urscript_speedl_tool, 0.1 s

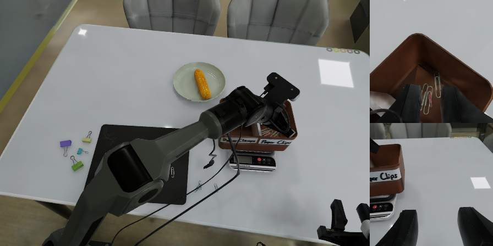R 352 556 128, 16 32 93, 99 -3 -16, 36. L 242 573 379, 56 73 39, 56 1 -83, 16. Camera 733, 0 85 53, 100 0 0

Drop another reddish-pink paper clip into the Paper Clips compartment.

speedl(in_tool([0.000, 0.000, 0.000, 0.00, 0.00, 0.00]), a=5) # right
rq_move(145) # right
speedl(in_tool([0.047, 0.006, -0.021, -0.01, 0.17, 0.01]), a=5) # left
rq_move(206) # left
